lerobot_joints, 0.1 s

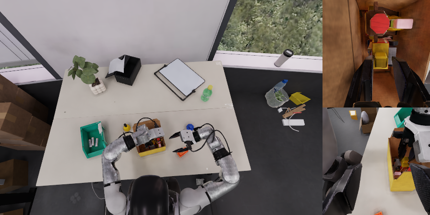R joints -74 -81 64 5 70 3 83, 245 -93 222, -20 88 -43, 98 20 -3, 61. L joints -97 33 -76 13 -44 75 -56, 287 21 100, -9 -15 -98, -96 -24 12, 23. Camera 69 -32 1002, 43 -1 -90, -2 -100 0
{"right_j1.pos": -74.5, "right_j2.pos": -80.9, "right_j3.pos": 63.6, "right_j4.pos": 4.5, "right_j5.pos": 70.5, "right_j6.pos": 2.8, "right_j7.pos": 82.9, "right_grip.pos": 73, "left_j1.pos": -97.5, "left_j2.pos": 32.8, "left_j3.pos": -76.0, "left_j4.pos": 12.6, "left_j5.pos": -44.3, "left_j6.pos": 74.8, "left_j7.pos": -55.7, "left_grip.pos": 28}

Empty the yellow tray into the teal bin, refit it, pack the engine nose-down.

{"right_j1.pos": -74.5, "right_j2.pos": -80.9, "right_j3.pos": 63.6, "right_j4.pos": 4.5, "right_j5.pos": 70.5, "right_j6.pos": 2.8, "right_j7.pos": 82.9, "right_grip.pos": 74, "left_j1.pos": -98.2, "left_j2.pos": 32.9, "left_j3.pos": -76.3, "left_j4.pos": 12.6, "left_j5.pos": -44.4, "left_j6.pos": 75.0, "left_j7.pos": -56.3, "left_grip.pos": 35}
